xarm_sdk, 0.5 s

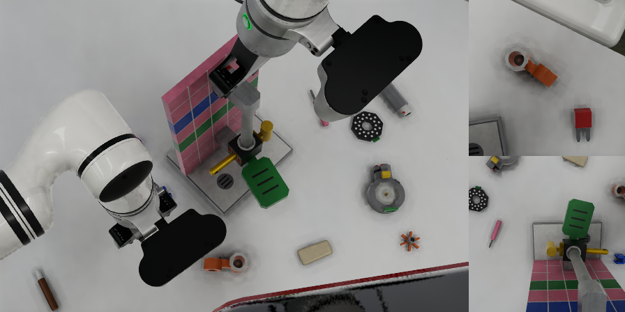R 400 3 283, 21 15 -97, -57 82 0, 35. L 299 142 80, 6 3 -100, -49 87 -1, 26. Camera 100 55 831, 35 -6 -93, -16 -99 0
right.set_servo_cartesian([399.5, 3.0, 282.8, 179.7, 15.0, -145.2])
right.set_gripper_position(474)
left.set_servo_cartesian([299.3, 142.3, 79.7, -179.6, 3.7, -150.7])
left.set_gripper_position(359)

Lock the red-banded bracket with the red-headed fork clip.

right.set_servo_cartesian([399.5, 3.2, 282.7, 179.8, 15.0, -145.2])
right.set_gripper_position(487)
left.set_servo_cartesian([288.1, 136.2, 67.3, -180.1, 3.9, -150.8])
left.set_gripper_position(447)
